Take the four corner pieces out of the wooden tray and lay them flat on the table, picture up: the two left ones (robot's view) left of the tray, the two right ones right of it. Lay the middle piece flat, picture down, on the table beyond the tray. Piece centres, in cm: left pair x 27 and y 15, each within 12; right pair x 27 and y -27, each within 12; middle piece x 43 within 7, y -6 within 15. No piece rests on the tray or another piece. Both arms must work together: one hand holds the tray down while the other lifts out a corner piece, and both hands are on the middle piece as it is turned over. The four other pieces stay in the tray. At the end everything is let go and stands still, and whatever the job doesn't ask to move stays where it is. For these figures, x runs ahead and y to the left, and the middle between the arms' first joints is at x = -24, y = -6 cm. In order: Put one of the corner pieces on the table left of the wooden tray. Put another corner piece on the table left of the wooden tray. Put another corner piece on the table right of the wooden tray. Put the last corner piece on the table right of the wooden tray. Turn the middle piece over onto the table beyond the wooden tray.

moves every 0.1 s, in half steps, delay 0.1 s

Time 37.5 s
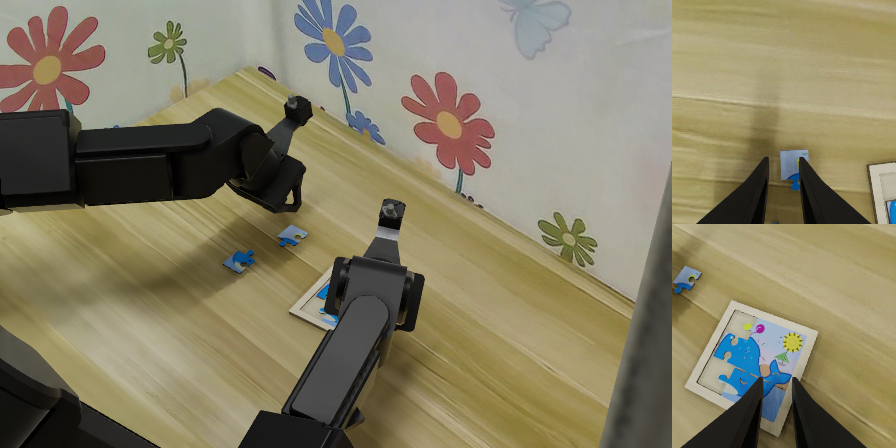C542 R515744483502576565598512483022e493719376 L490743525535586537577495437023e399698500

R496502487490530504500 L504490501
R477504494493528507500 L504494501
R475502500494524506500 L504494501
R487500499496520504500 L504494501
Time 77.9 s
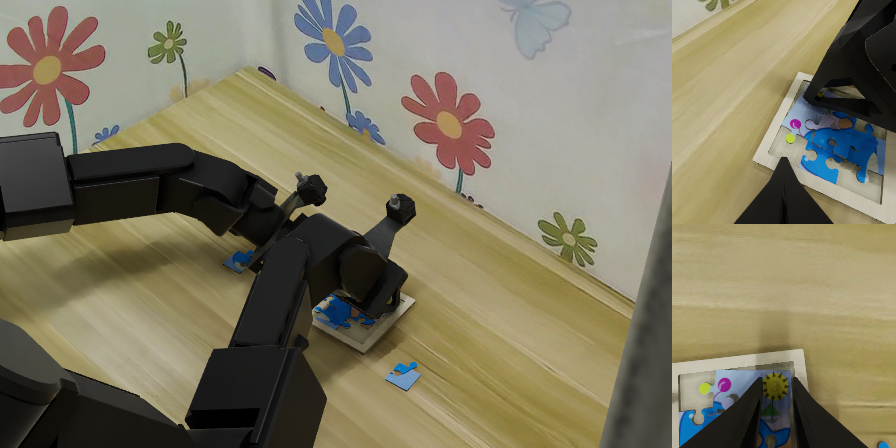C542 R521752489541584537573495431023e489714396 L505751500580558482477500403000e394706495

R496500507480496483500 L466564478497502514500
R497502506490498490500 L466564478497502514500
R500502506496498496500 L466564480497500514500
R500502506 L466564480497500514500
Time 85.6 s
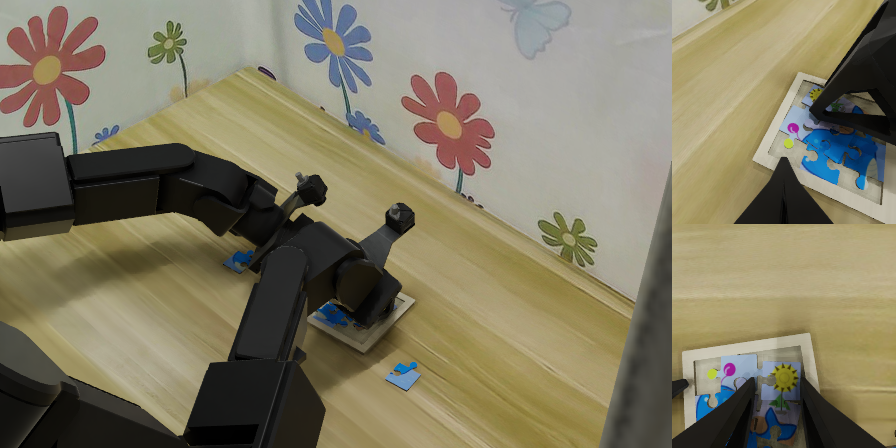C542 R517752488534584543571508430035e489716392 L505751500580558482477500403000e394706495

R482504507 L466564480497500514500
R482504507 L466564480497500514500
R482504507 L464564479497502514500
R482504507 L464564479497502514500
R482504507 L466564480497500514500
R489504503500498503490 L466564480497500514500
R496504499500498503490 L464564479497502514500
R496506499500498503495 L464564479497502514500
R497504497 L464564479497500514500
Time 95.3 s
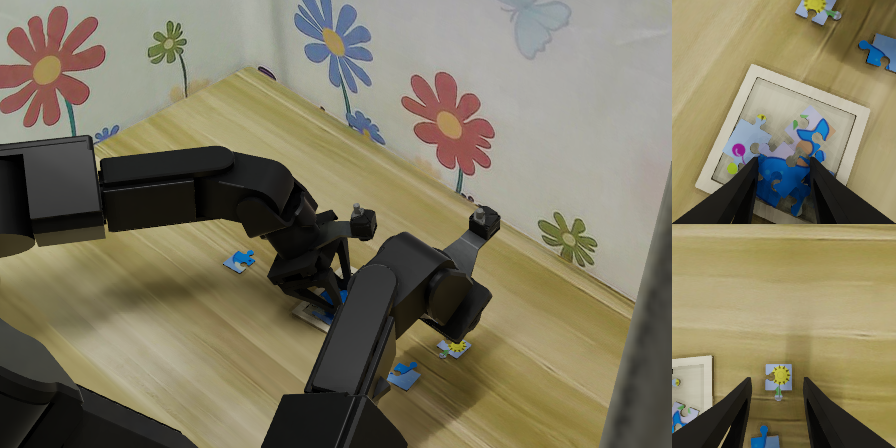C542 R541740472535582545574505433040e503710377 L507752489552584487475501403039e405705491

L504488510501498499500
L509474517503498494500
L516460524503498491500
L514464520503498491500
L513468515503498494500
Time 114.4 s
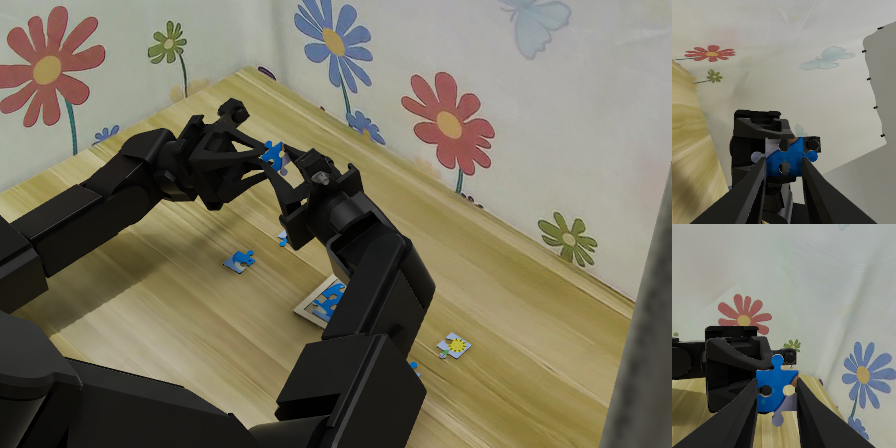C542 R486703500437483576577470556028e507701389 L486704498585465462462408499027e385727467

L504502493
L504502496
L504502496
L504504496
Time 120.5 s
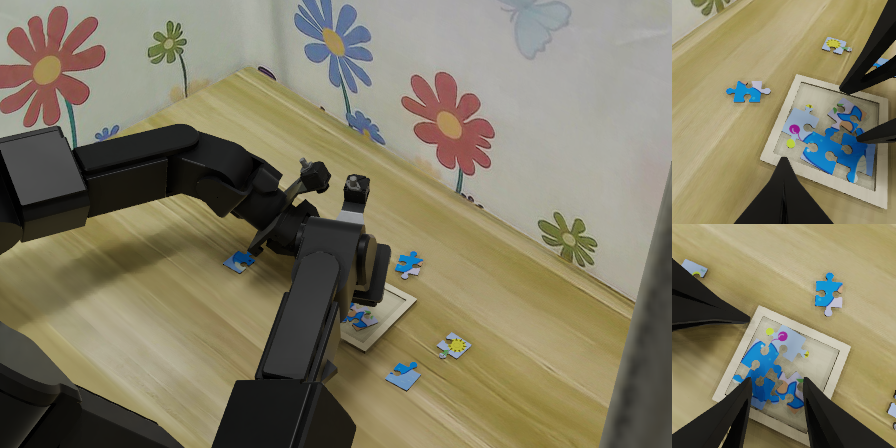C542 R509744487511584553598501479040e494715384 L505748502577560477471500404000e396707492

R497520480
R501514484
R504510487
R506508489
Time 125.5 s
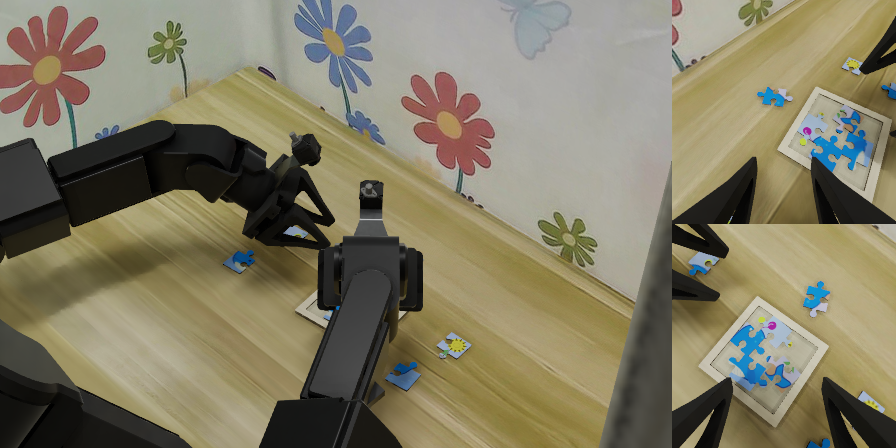C542 R515739480503580560600499497070e503711374 L500739506580560493491500400049e389714488

R528452446513512498500 L424448512506484494514
R521450459513512498500 L434456510504484496500
R517458460511510500500 L435468506501484499500
R514466466511508500500 L442478505501486499500
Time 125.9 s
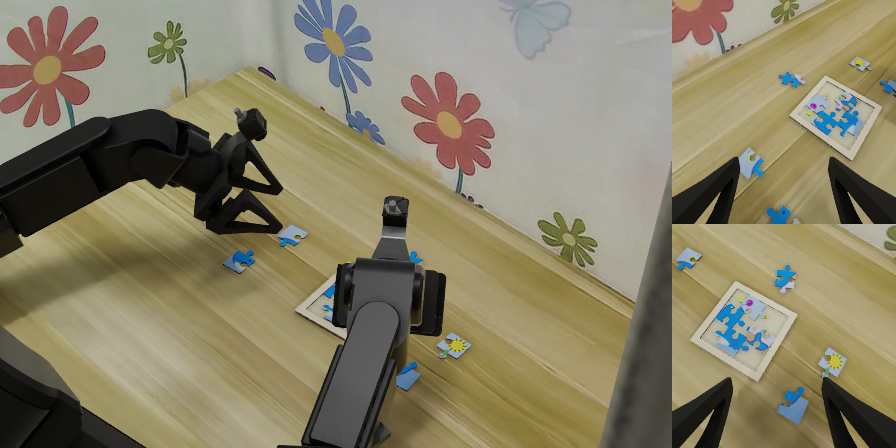C542 R521733468509577563599499487070e502713363 L486732508580560505506500400069e375720483

R515472473510508499500 L452480503501490499500
R511474480507506499500 L462484505503492500500
R507476487507504499500 L469486506503494500500
R507476487508506500500 L472492503501492501500
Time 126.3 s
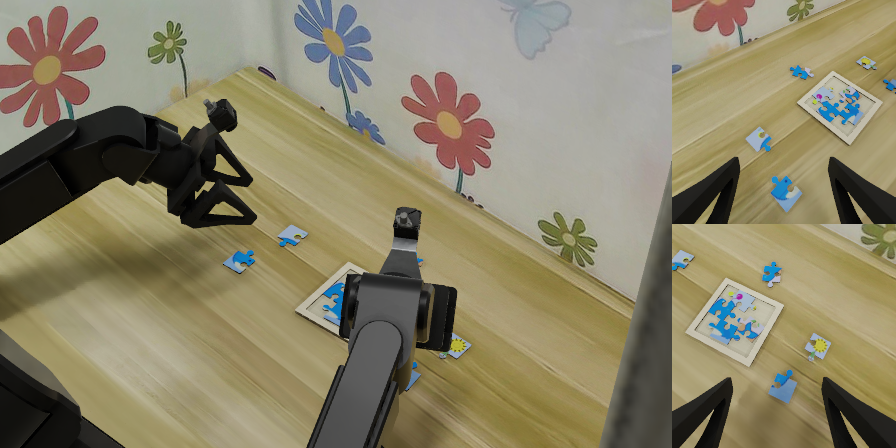C542 R523731463512575565598499482070e502714357 L478729509580559511514500401069e369722479

R507480487508508500500 L473496504501490501500
R506482489508508500500 L476496502503490500500
R506480491507508499500 L479496502501490501500
R507480490507508499500 L480494500501492501500
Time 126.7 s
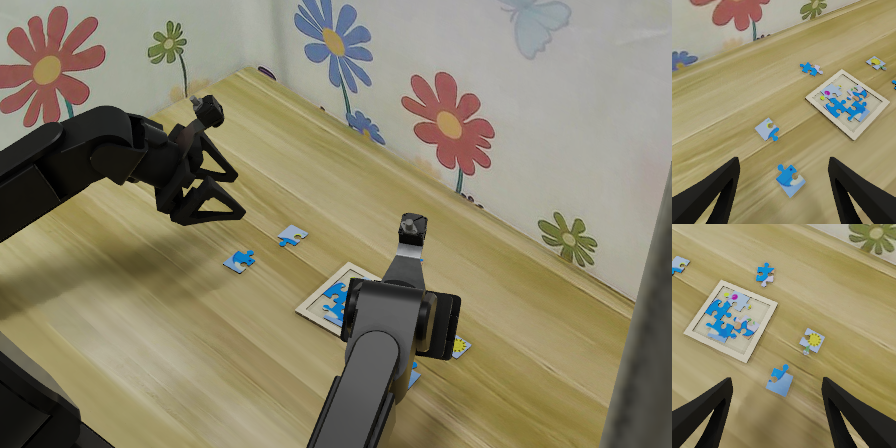C542 R524730460515574566597501477070e500715354 L474728510578560517521500402069e366723477

R507480490508508500500 L483492500503492500500
R507482493507504499500 L487494496
R504484496 L494498492
R503484500 L499498493
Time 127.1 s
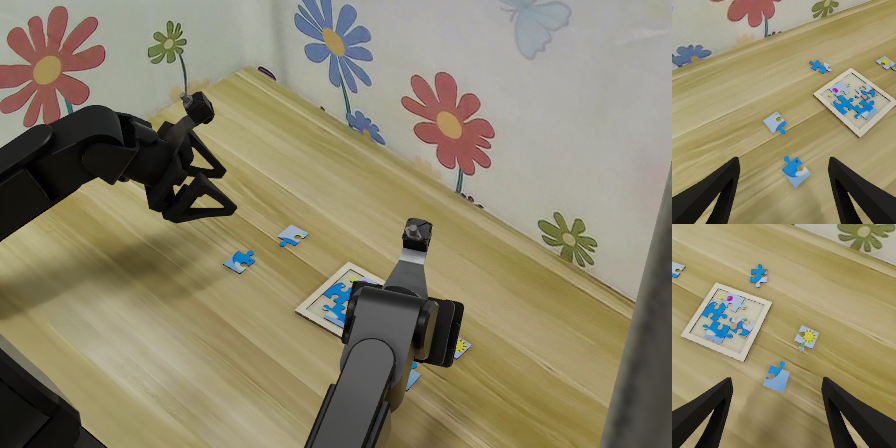C542 R525729458517572567596502474070e499715353 L472727511577560521526501403069e365724475

R501484501 L500498494
R503484503 L500498494
R501484501 L499500496
R501488501
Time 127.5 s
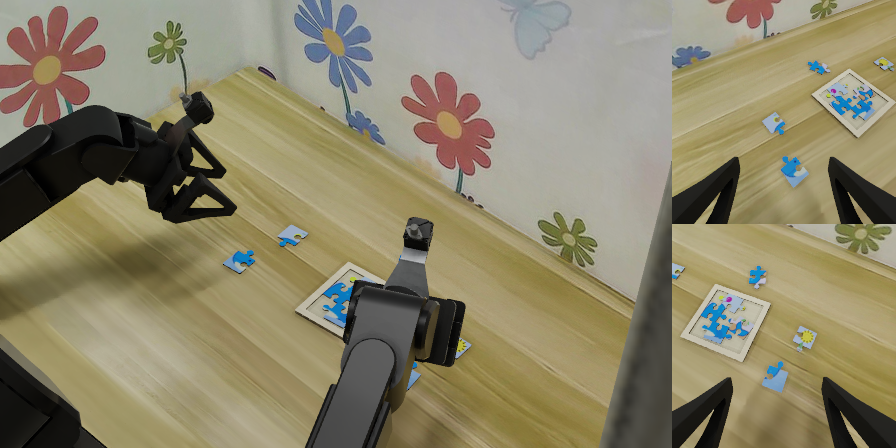C542 R525728458518572567596501474070e499715352 L472727511577560521526501403069e365724475

R500494503
hold
hold
hold
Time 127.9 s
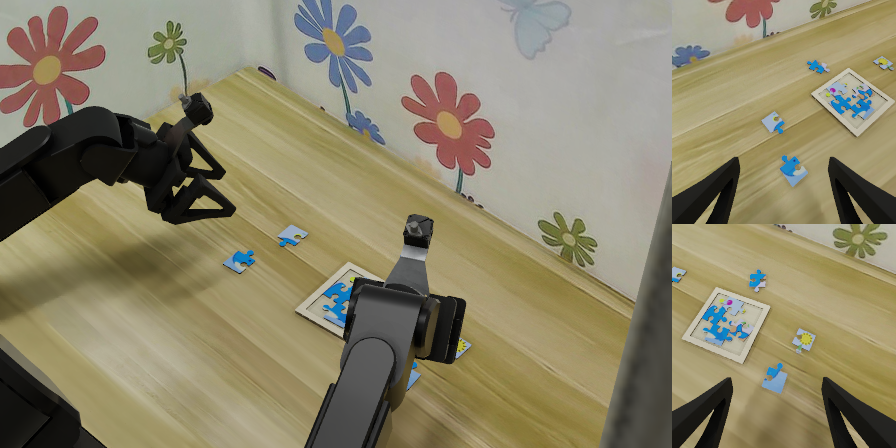C542 R526727458518571568596501473070e499715352 L471727510577560521526501403069e365724475

hold
hold
hold
hold
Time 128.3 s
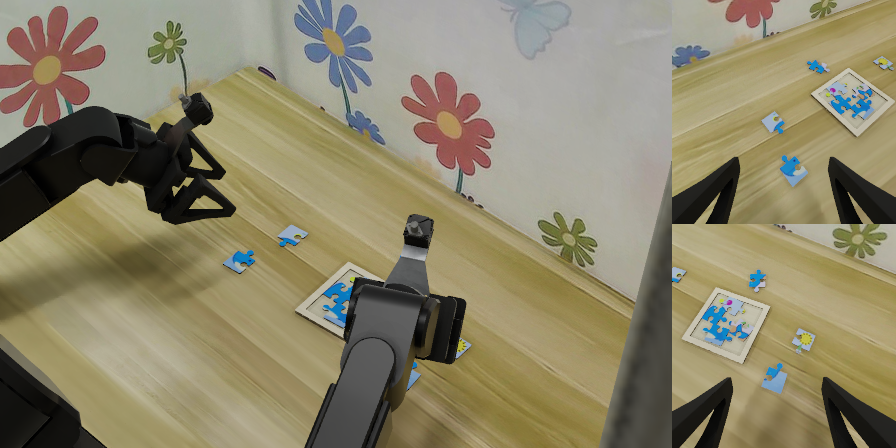C542 R526727458518571568596501473070e499715352 L471727510577560521526501403069e365724475

hold
hold
hold
hold
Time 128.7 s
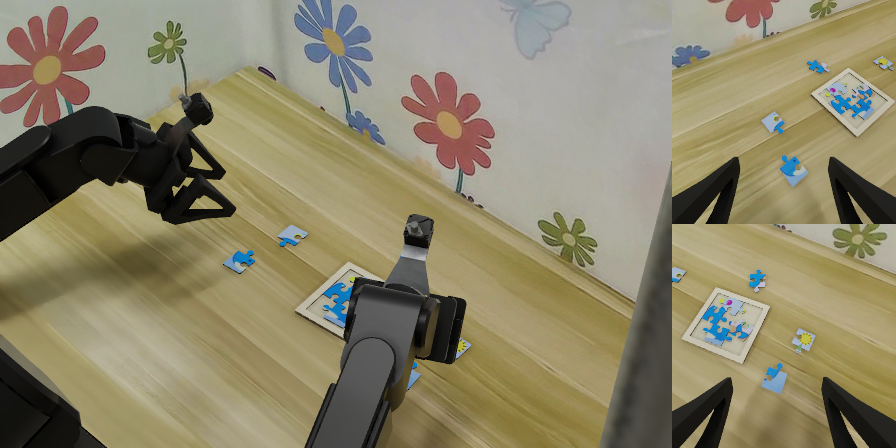C542 R526727458518571568596501473070e499715352 L471727510577560521526501403069e365724475

hold
hold
hold
hold
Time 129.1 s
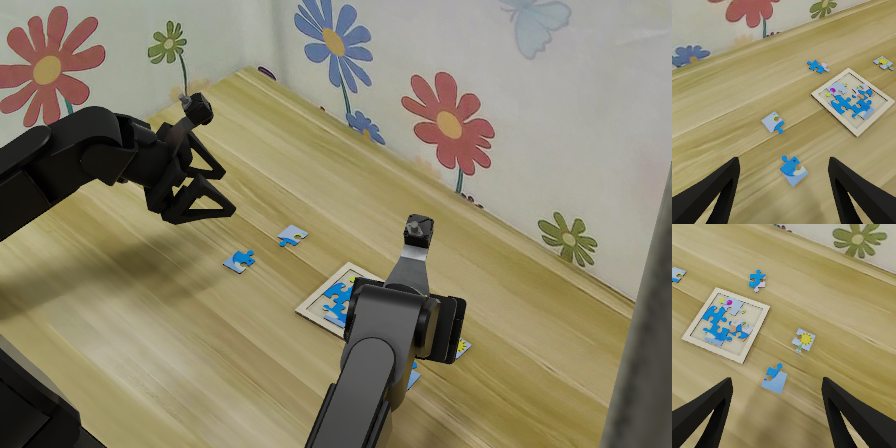C542 R526727458518571568596501473070e499715352 L471727510577560521526501403069e365724475

done
